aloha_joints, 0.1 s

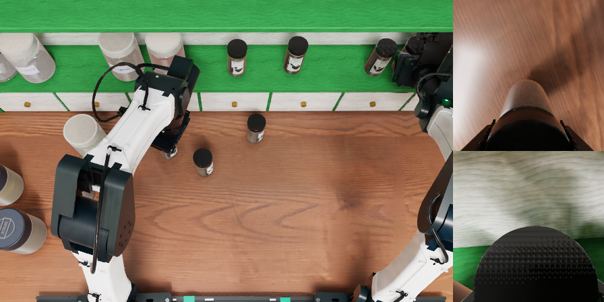R joints -18 115 75 12 -18 -5, 549 -389 170, 89 -1 -45, 0 -100 1, 57. L joints -19 114 88 -63 -13 -84, 370 175 96, 8 21 -97, 91 -40 -2, 44. Camera 31 32 906, 36 0 -93, 0 -100 0
[-0.323, 1.986, 1.539, -1.108, -0.227, -1.470, 0.43, -0.314, 2.002, 1.317, 0.204, -0.312, -0.087, 0.56]

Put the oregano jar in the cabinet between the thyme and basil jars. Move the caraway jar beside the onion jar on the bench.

[-0.327, 2.016, 1.502, -1.059, -0.253, -1.512, 0.36, -0.342, 1.902, 1.181, 0.227, -0.343, -0.096, 0.57]
